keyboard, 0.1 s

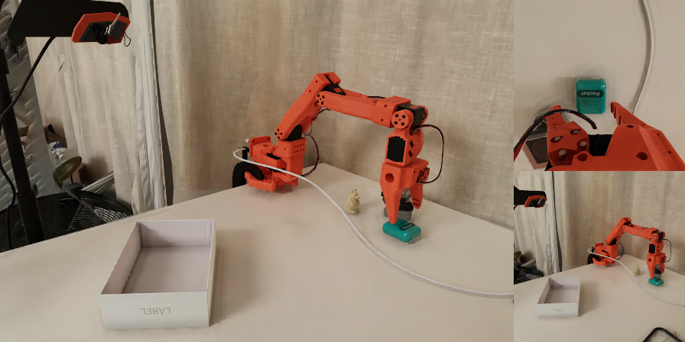R 226 269 525, 1 100 -1, -82 0 -58, 54. Camera 314, 0 36 93, 100 -1 0

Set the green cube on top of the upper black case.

> f1 w1
